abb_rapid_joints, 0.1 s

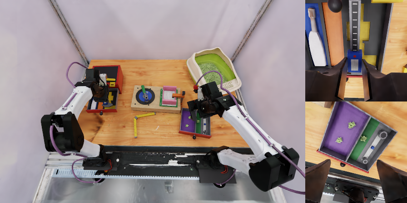R joints 19 66 55 -55 1 1, 220 -228 136, 38 12 -92, 31 -95 0, 86. L joints 3 86 62 -40 0 0, 328 319 107, 44 1 -90, 4 -100 1, 26. Camera -115 11 854, 50 2 -86, 2 -100 -2
T_ROB_R: MoveAbsJ [19.3,65.8,54.7,-54.6,0.9,1.2], vmax, fine, tool0;
T_ROB_R: g_MoveTo 86.2;
T_ROB_L: MoveAbsJ [2.8,85.9,62.2,-39.5,0.4,0.4], vmax, fine, tool0;
T_ROB_L: g_MoveTo 25.9;

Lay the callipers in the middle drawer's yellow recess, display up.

T_ROB_R: g_MoveTo 86.9;
T_ROB_L: MoveAbsJ [1.7,88.5,62.0,-39.0,-0.5,-0.4], vmax, fine, tool0;
T_ROB_L: g_MoveTo 0.3;
